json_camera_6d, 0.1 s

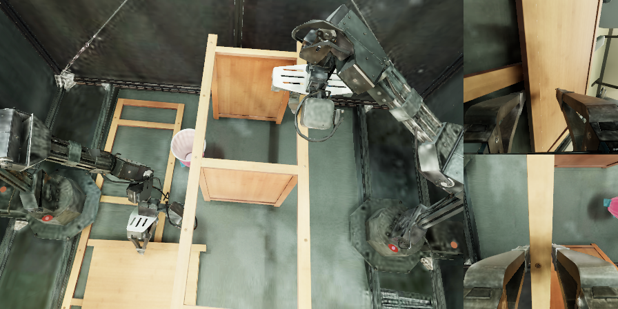R 149 -96 639, -2 44 90, -100 -8 2, 21. L -240 251 823, -6 94 35, -6 35 -94, 37. Camera 890, 1 -38 -93
{"right": {"position": [0.149, -0.096, 0.639], "rotation": [-0.080, 0.893, -0.443, -0.997, -0.080, 0.020], "gripper": 0.021}, "left": {"position": [-0.240, 0.251, 0.823], "rotation": [0.997, 0.075, -0.037, -0.061, 0.345, -0.937], "gripper": 0.037}}

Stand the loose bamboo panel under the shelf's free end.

{"right": {"position": [0.150, -0.095, 0.643], "rotation": [-0.092, 0.890, -0.447, -0.996, -0.088, 0.029], "gripper": 0.000}, "left": {"position": [-0.243, 0.247, 0.813], "rotation": [0.998, 0.056, -0.021, -0.036, 0.278, -0.960], "gripper": 0.000}}
